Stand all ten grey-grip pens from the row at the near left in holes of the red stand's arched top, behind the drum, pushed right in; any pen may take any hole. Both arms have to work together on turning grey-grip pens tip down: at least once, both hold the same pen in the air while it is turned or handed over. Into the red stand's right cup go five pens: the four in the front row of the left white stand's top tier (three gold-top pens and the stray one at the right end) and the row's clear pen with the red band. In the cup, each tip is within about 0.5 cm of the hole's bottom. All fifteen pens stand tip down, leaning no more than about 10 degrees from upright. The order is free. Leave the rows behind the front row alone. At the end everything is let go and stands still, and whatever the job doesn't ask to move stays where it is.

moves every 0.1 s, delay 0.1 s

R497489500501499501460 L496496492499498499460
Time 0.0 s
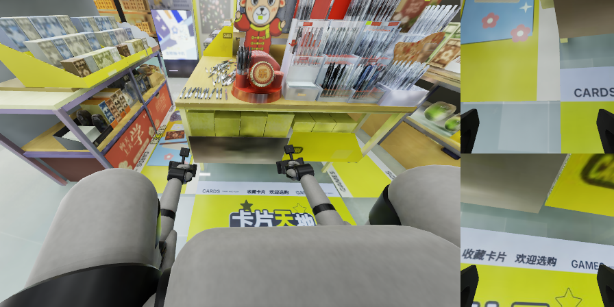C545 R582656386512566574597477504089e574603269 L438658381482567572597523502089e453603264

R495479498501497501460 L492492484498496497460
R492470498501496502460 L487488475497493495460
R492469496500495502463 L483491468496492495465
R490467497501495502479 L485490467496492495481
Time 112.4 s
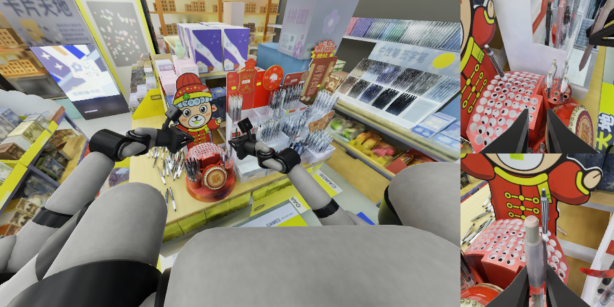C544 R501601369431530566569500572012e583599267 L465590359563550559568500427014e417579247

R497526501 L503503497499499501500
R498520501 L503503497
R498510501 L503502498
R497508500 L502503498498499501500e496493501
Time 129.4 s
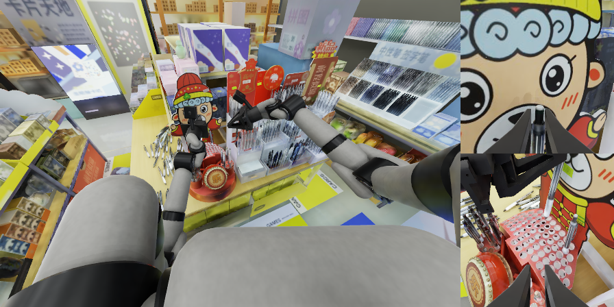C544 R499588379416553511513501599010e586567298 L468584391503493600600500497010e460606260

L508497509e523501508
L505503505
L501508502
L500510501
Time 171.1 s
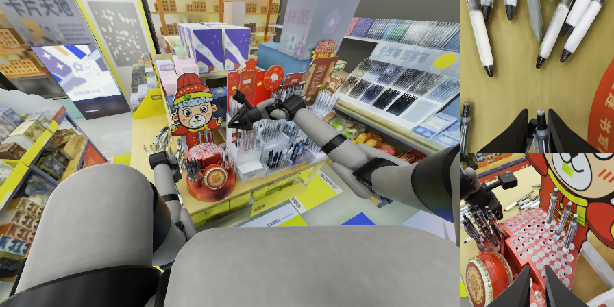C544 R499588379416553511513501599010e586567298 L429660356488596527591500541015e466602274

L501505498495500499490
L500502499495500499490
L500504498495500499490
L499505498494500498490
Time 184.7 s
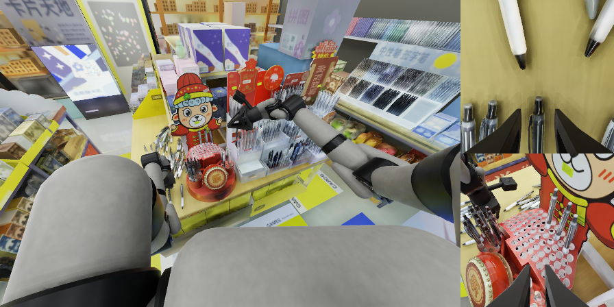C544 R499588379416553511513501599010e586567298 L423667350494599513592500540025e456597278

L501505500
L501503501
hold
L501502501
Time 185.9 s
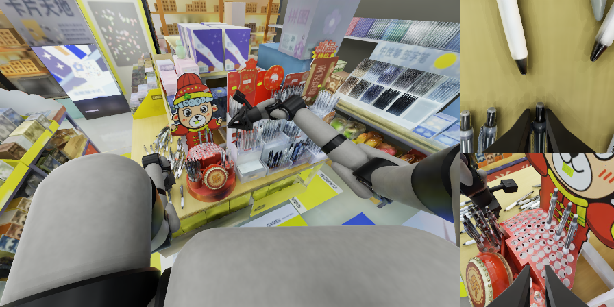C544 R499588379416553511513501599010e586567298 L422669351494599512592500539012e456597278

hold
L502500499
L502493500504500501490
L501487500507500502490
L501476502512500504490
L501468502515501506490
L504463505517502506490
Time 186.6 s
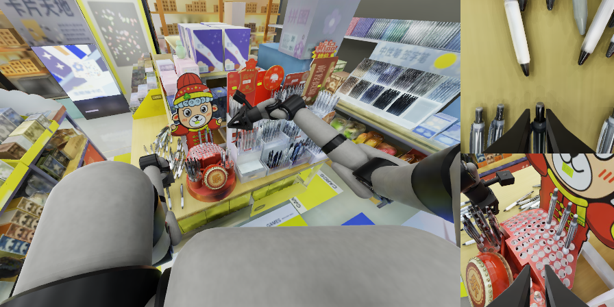C544 R499588379416553511513501599010e586567298 L422661353489596526592500538012e458601271

L505464507517502506490
L505462510518502506490
L506461511519503506490
L506462510519503506490
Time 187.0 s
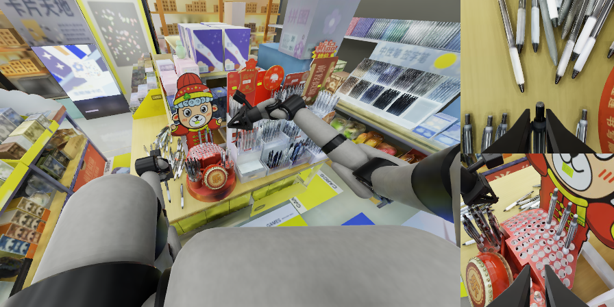C544 R499588379416553511513501599010e586567298 L423645357482585550594500535012e461606261

L507462510519503506490e510507479
L508461510519504505490
L508460510519504505490
L508461508519504505490
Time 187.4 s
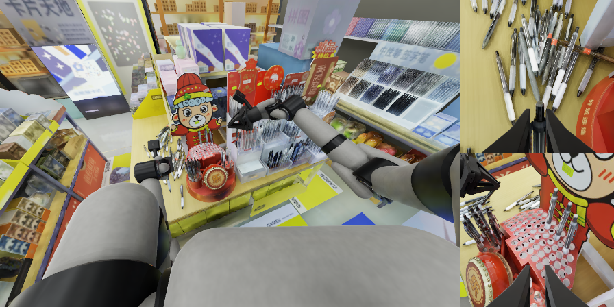C544 R499588379416553511513501599010e586567298 L425629362478566572595498530012e464609253

L510461508519505505490
L511461507519505504490
L512461508519505503490
L513461508519506503490
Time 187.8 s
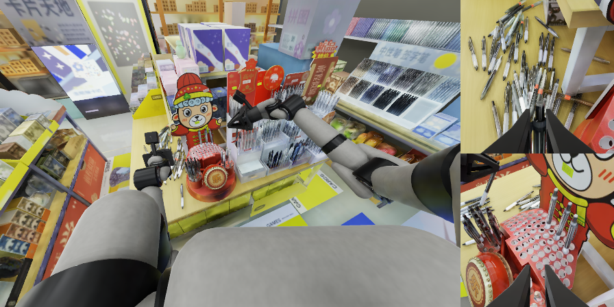C544 R499588379416553511513501599010e586567298 L428612365479542588597498525012e466610247

L514461507519507503490
L514460506519507503490
L514461506519507503490e493499492
L522461512518506503490e492498500
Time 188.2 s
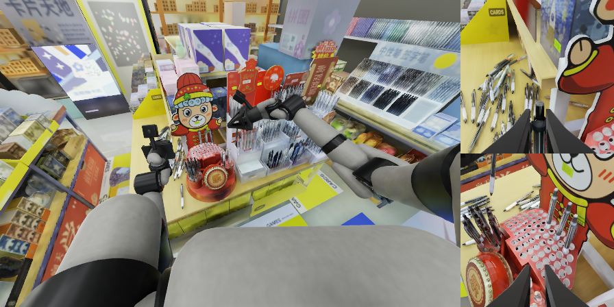C544 R499588379416553511513501599010e586567298 L433596369485515598599498516012e466611243

L528461518517506503490
L530474522510503502490
L526482522505500502490
L527488523
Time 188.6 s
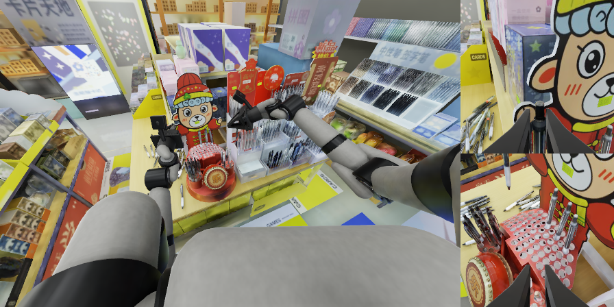C544 R499588379416553511513501599010e586567298 L445585376492496600600499508012e465610246

L516491516
L515495515
L514501515
L518502516
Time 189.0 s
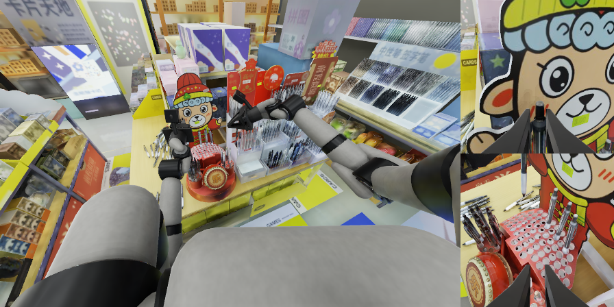C544 R499588379416553511513501599010e586567298 L453584382493496600600499507012e465609252

L511497513
L508497509
L503501505e510500503
L499505502e511501500
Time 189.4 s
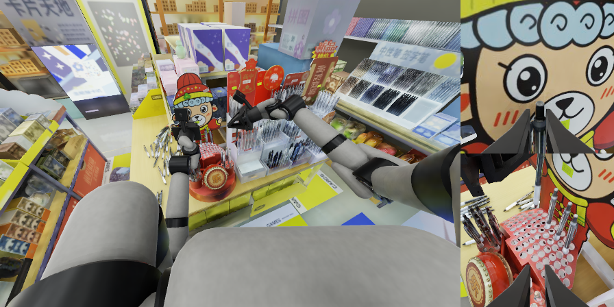C544 R499588379416553511513501599010e586567298 L458585387492496600600499508012e467609256

L499507501
L499509500
L499508500
L499508500
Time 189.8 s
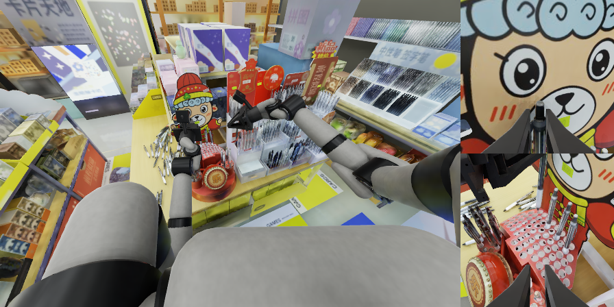C544 R499588379416553511513501599010e586567298 L458587387492495600600499508012e469609256

L499507501
L499504500e507500499
L499501500e507500499
hold
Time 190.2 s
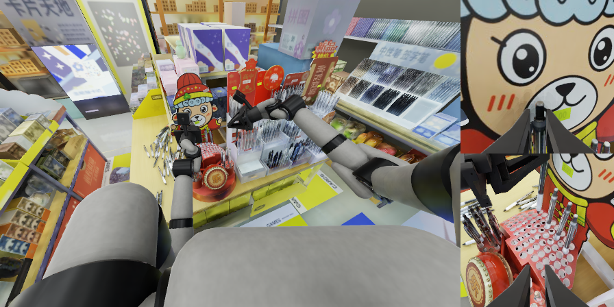C544 R499588379416553511513501599010e586567298 L458589388492495600600499508012e470609256

L498499500
L498498500
hold
hold
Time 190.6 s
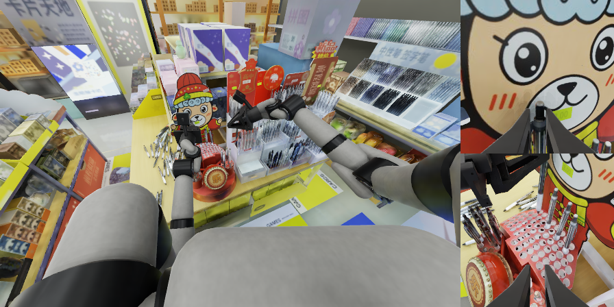C544 R499588379416553511513501599010e586567298 L458589388492495600600499508012e471609256

hold
L499502501
L499505501
L499506501
L500506501
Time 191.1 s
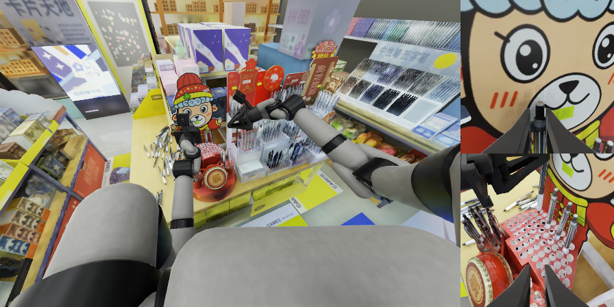C544 R499588379416553511513501599010e586567298 L458590388492495600600499508012e471609256

L500507500
L500508500
L500508499
L500508499
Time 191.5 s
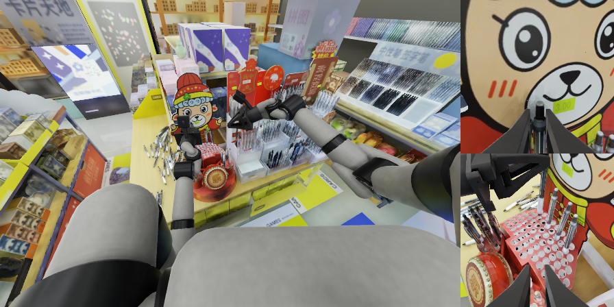C544 R499588379416553511513501599010e586567298 L458592388492495600600499508012e471610255

L500508499
L500507500
L500506500
L500506499e506500498
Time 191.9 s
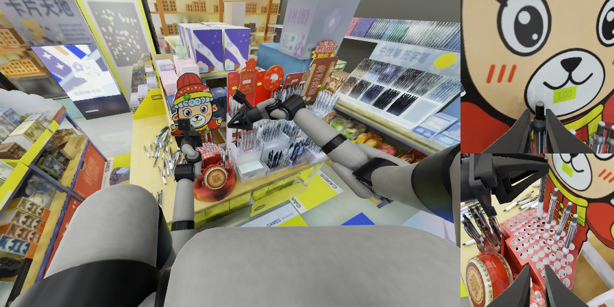C544 R499588379416553511513501599010e586567298 L458595388492495600600499508012e471610255

L500507499e506500498
L500508499
L500508500
L500507499
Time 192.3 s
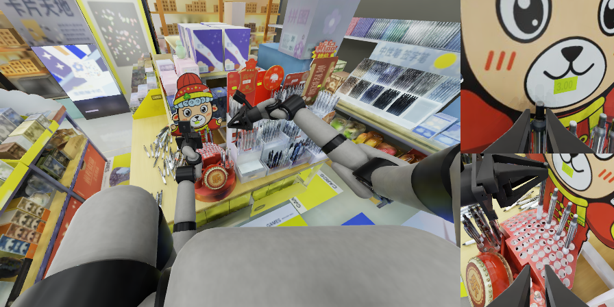C544 R499588379416553511513501599010e586567298 L458597388492495600600499508012e473610254

L500507499
L500507499
L500507500
L500508499
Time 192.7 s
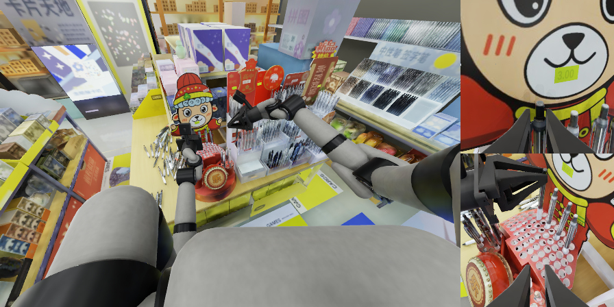C544 R499588379416553511513501599010e586567298 L458600387492495600600499508012e473610254

L500508499
L500507499
L500507499
L500507500
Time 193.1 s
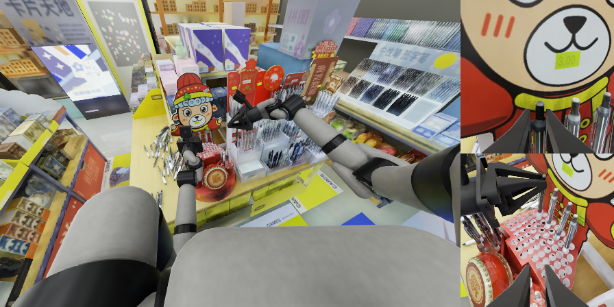C544 R499588379416553511513501599010e586567298 L458603387492495600600499508012e473610254

L500508500
L500507499
L500506499
L500507499
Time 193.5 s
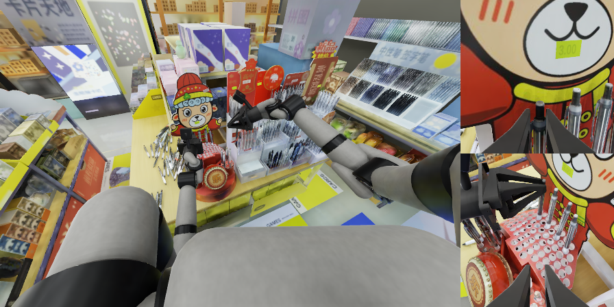C544 R499588379416553511513501599010e586567298 L458605387492495600600499508012e473610253

L500509499
L500512499
L500513499
L500500500500500500490
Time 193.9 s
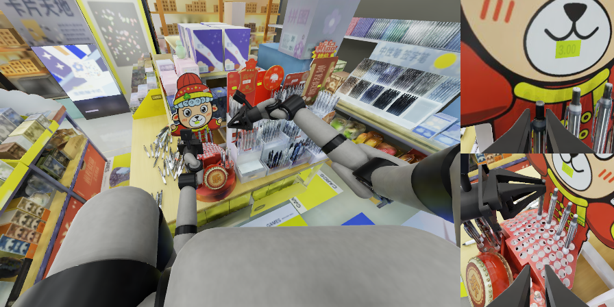C544 R499588379416553511513501599010e586567298 L458605387492492599600499508012e473610253

hold
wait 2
L500502500500500500514
L500502500500500500510
L500501500500500500508
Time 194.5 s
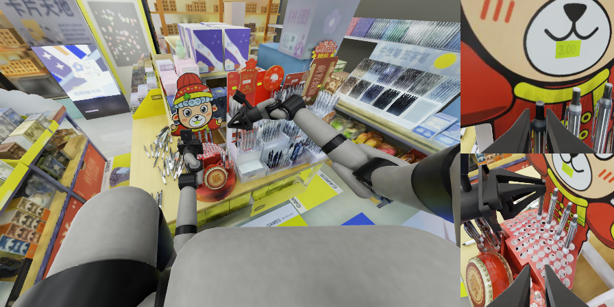C544 R499588379416553511513501599011e586567298 L458605387492492599600499508016e473610253

hold
hold
hold
L500488497
L500477494
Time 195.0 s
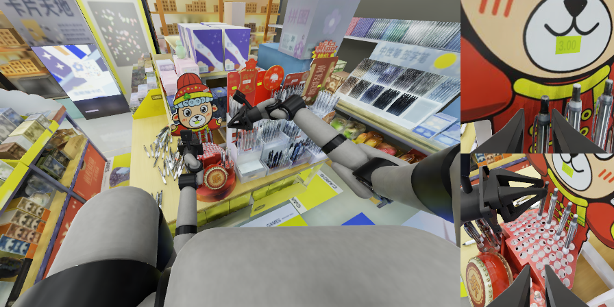C544 R499588379416553511513501599011e586567298 L458605387492492599600499508020e473610253

L490465491496500500500
L481461488491500500500
L472476485489499499500
L470496485488499499500
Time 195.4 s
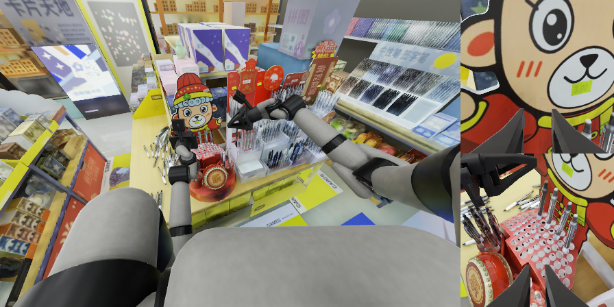C544 R499588379416553511513501599011e586567298 L452593383490500600600500510020e472610252

L470509486486499498500
L474514484488498498500
L479516484490498498500
L480523483489498498500
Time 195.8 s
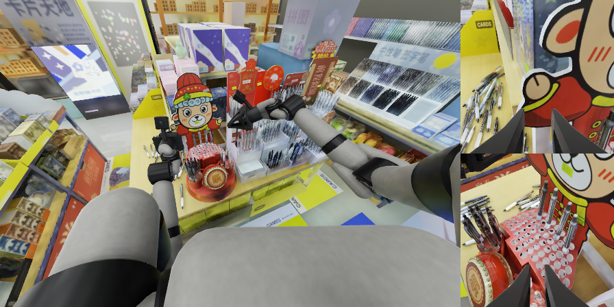C544 R499588379416553511513501599011e586567298 L439596377487517598599500514020e468610250

L485517487492498499500
L488518490490498498500e489498497
L486525491487498497500e486497501
L481522491487496499500
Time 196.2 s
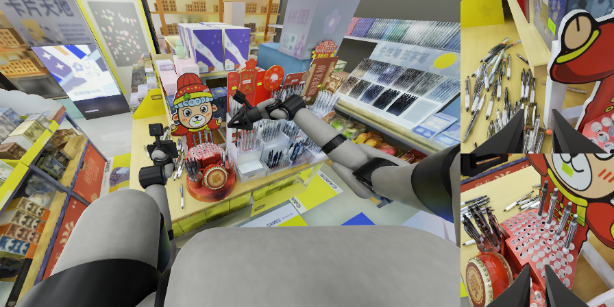C544 R499588379416553511513501599011e586567298 L433605371485531594599499517020e466610248

L484523496486496498500
L486528499483497496500
L490518500489498497500
L493516500489498497500
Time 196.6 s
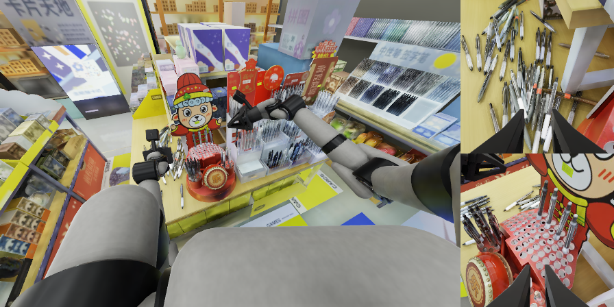C544 R499588379416553511513501599011e586567298 L426616369482551584598499522020e462609252

L494526499484498495500
L496533496481498493500
L500531493483499493500
L502519496489500495500
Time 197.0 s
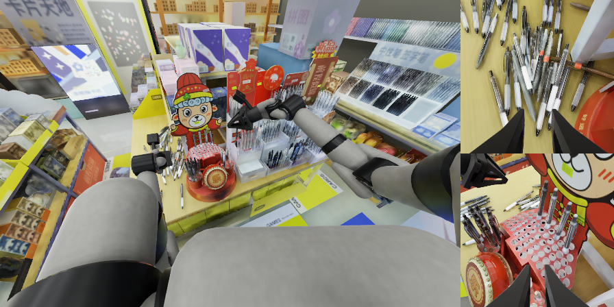C544 R499588379416553511513501599011e586567298 L424628367484569571597497525020e460607258

L507519493490501494500
L512523489489501491500
L512524489490501491500
L513523488490501491500
